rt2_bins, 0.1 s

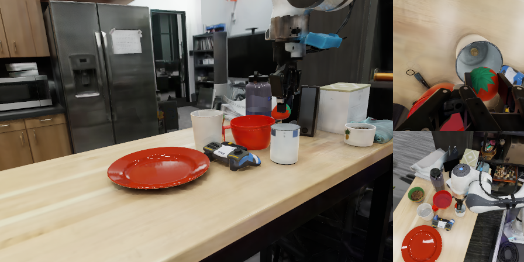R 440 54 147, 0 0 -100, -23 97 0, 37. Camera 22 621 288, 79 -54 -28, -58 -82 -5

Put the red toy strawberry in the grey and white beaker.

0 128 128 128 128 128 128 255
